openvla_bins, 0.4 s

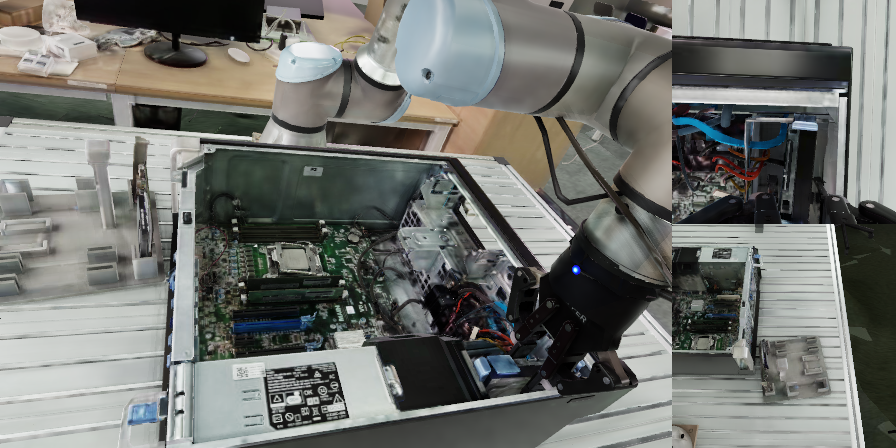R 194 150 420, -22 78 58, 25 62 -74, 29. Camera 491, 23 -74 -63

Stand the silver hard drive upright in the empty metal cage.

113 88 109 128 144 139 147
